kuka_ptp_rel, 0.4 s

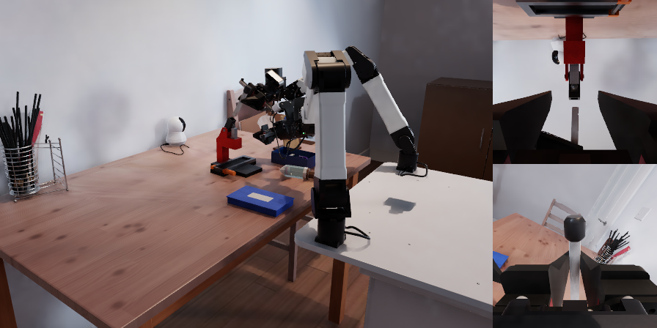R joints 17 124 89 30 -67 -35, 464 9 247, 9 100 0, 87 -8 49, 12. L joints -52 104 53 31 -45 -15, 385 15 145, 96 -8 -28, 9 100 0, 47. Camera -343 1109 502, 55 -77 -33, -81 -58 1

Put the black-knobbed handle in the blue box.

R: PTP_REL {A1 -4.39, A2 -7.43, A3 -8.27, A4 -4.14, A5 -1.16, A6 1.50}
R: GRIP(0.0)
L: GRIP(47.8)
